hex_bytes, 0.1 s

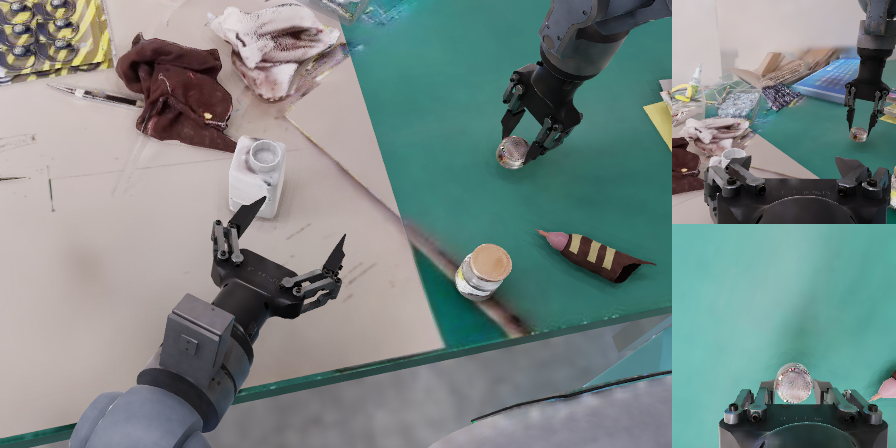R 322 797 540, 0 100 0, 55 0 -84, 39. L 50 703 372, 42 30 86, 90 -3 -43, 89. Camera 852, 10 88 46, 99 -12 0

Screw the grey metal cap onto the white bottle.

800800800800800800FFF7FC8038018008008001F9
